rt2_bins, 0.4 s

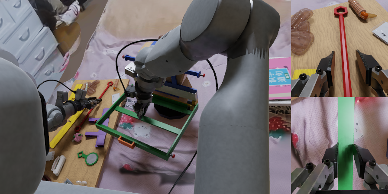R 497 81 142, -1 28 -96, 93 -34 -11, 24. L 653 371 58, 76 -21 -61, -27 -96 0, 31. Camera 1 -193 860, 61 29 -74, 19 -96 -22

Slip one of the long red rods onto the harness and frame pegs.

0 128 128 128 128 128 128 255 128 128 126 128 128 127 255
